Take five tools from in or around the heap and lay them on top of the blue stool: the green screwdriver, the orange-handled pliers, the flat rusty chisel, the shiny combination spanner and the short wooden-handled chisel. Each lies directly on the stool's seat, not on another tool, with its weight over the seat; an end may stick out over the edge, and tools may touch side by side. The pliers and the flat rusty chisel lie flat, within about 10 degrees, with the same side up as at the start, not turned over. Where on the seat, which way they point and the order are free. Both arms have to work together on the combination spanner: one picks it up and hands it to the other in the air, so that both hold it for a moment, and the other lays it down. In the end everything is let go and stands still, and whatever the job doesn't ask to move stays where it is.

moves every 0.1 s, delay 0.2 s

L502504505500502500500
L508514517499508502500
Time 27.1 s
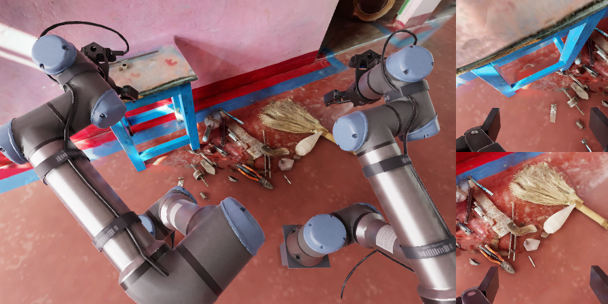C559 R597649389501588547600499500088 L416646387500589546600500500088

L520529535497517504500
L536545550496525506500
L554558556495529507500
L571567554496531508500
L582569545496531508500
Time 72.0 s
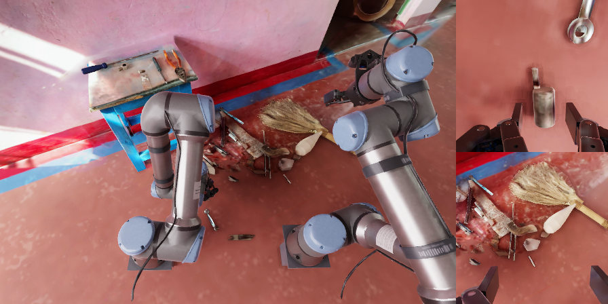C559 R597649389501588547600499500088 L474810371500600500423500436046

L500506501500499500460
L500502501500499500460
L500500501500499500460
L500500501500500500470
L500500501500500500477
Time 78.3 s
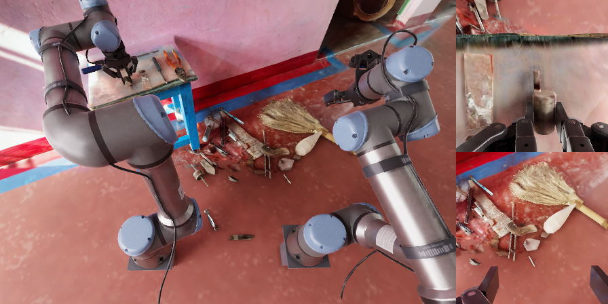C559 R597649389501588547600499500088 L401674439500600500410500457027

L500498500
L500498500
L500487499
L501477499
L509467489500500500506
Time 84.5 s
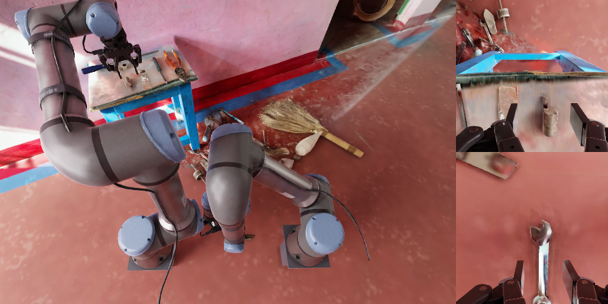C559 R488804334500600500412500452040 L411656428501600500410500457055

R499513500
R499513500
R499511500
R498508500
R499504500500500500460
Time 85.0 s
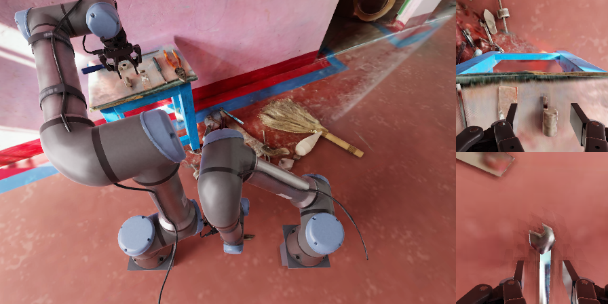C559 R488810334500600500412500452040 L411656428501600500410500457055

R499501500500500500460
R499500500500500500462
R499500500500500500480
R498500500500500501488
R499500500500500501488
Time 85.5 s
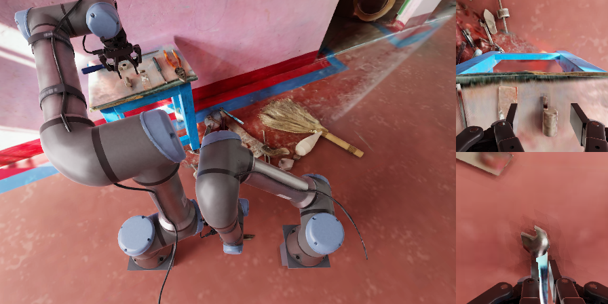C559 R488812334501600500412500452012 L411656428501600500410500457055

R499500500500500500488
hold
hold
hold
hold
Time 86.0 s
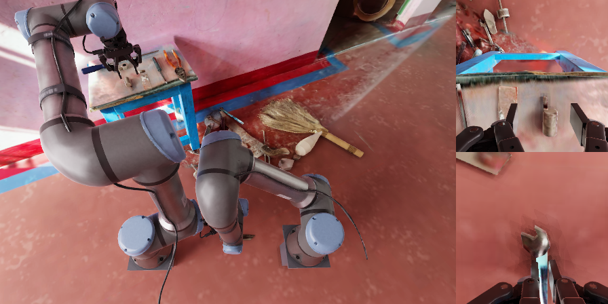C559 R488812334500600500412500452012 L411656428501600500410500457055

R500486501
R500472502
R501453510500497501490
R502446517500495501490
R503442526500492501490
R503444529500491501490
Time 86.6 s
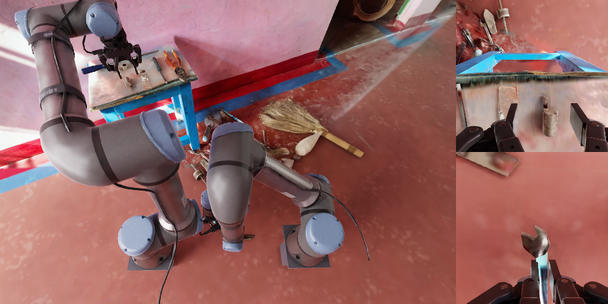C559 R488801336501600500413501451012 L411656428501600500410500457055

R504445531500491501490
R504445531500491500490
R503445531500491500490
R503445532500491501490
R504445531500491501490
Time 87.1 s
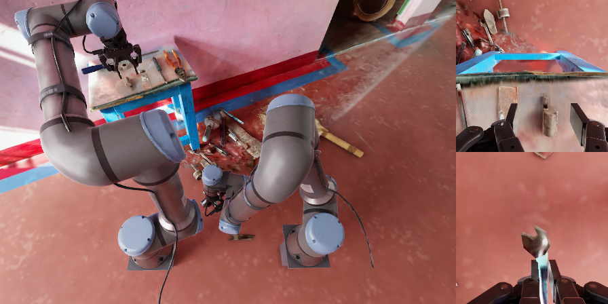C559 R490775349501600500421500439012 L411656428501600500410500457055

R504444532500491501490
R504444531500491501490
R504445532501491501490
R503445532501491501490
R503445532501491500490
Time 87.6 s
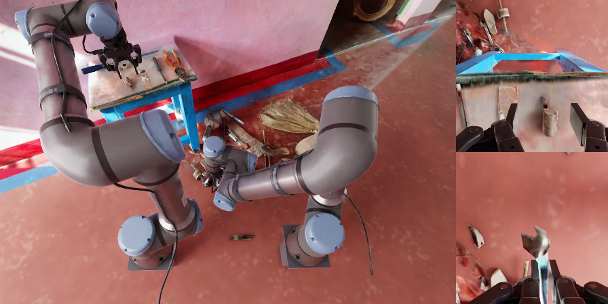C559 R492750364500600499431500428012 L411656428501600500410500457055

R504444532500491500490
R504445532500491500490
R504445532500491501490
R504445532500491501490
R505445531500491501490
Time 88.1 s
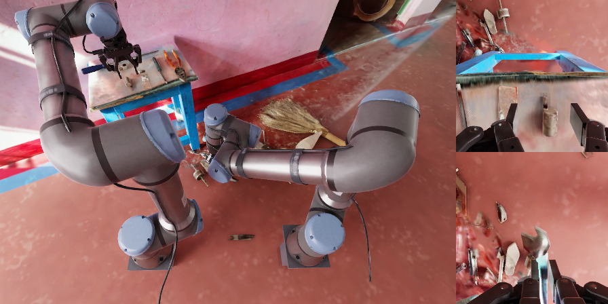C559 R494725378501600500442500419012 L411656428501600500410500457055

R504445532500491501490
R504445531500491501490
R504444532501491500490
R505446531501491500490
R504446532500491500490
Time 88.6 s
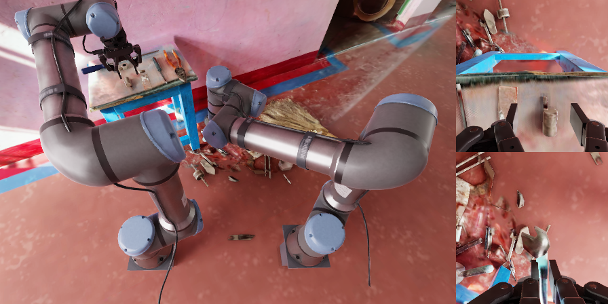C559 R496699393500600499454500411012 L411656428501600500410500457055

R504447532500491501490
R504446532500491500490
R505446532500491500490
R505446532500491500490
R503467521500494501490
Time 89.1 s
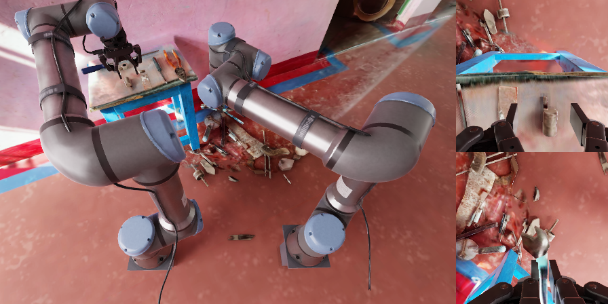C559 R498674407500600500468500405012 L411656428501600500410500457055

R500487509
hold
hold
hold
L501500500
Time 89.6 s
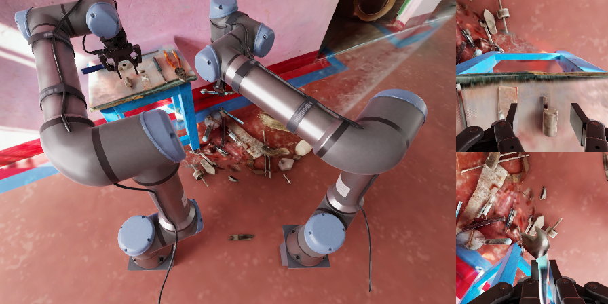C559 R499663414500600500474499403012 L411656428501600500410500457055

L504501500500503500500
L508502500500506498500
L512504500500510497500
L516505499500513496500
L520506499500516495500
L524506498500519494500
L527506498500521493500
